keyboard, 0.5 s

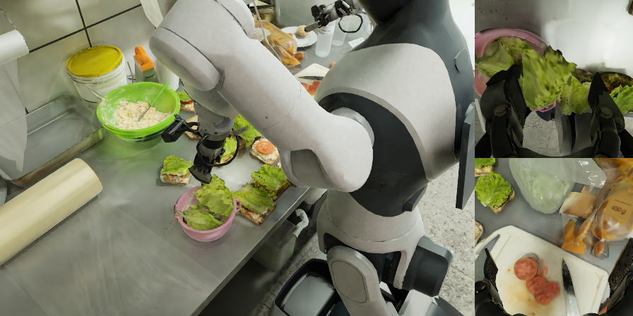R 244 619 1263, -80 53 27, 32 1 95, 121. L -80 724 663, -16 98 8, 48 1 87, 66. Camera 872, 0 72 70, 100 1 0

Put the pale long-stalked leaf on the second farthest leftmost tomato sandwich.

L> a15 f1 s49 i1 q3 j1
